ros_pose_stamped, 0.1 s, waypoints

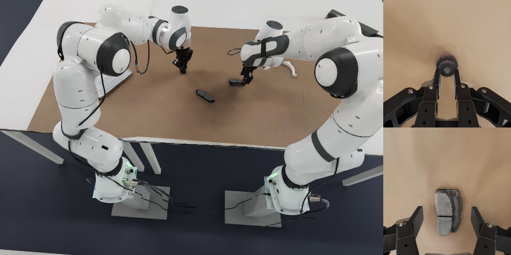R 499 -202 36, 0 16 -99, -100 -1 0, 66. L 552 120 42, 0 -2 -100, 78 -63 1, 21. Camera -285 29 969, 45 2 -89, 6 -100 1
right_pose: {position: {x: 0.4995, y: -0.2015, z: 0.0365}, orientation: {x: -0.708, y: 0.701, z: 0.056, w: 0.058}}
right_gripper: {position: 0.0656}
left_pose: {position: {x: 0.5515, y: 0.1198, z: 0.0421}, orientation: {x: 0.901, y: 0.433, z: -0.005, w: 0.010}}
left_gripper: {position: 0.0209}

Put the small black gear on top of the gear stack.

right_pose: {position: {x: 0.4953, y: -0.1974, z: 0.0334}, orientation: {x: -0.703, y: 0.706, z: 0.058, w: 0.062}}
right_gripper: {position: 0.0659}
left_pose: {position: {x: 0.5500, y: 0.1214, z: 0.0463}, orientation: {x: 0.898, y: 0.440, z: 0.000, w: 0.001}}
left_gripper: {position: 0.0002}
